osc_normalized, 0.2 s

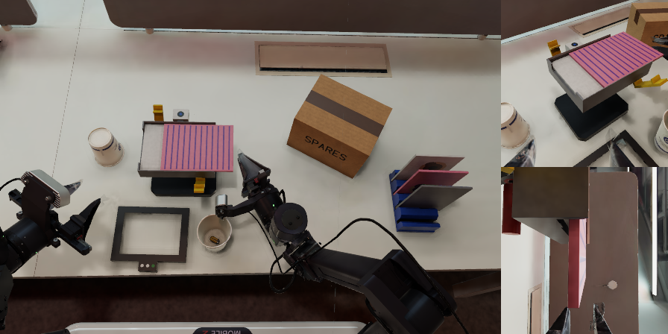R 378 -47 166, 89 46 -1, 1 0 100, 17. L 277 229 250, 75 -54 -38, -58 -81 0, 49. Camera 8 -11 957, 41 -6 -91, -2 -100 6

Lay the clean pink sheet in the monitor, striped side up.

[-0.001, 0.003, -0.001, 0.003, -0.004, -0.006, 0.95, 0.000, 0.000, 0.000, 0.000, 0.000, 0.000, -0.13]
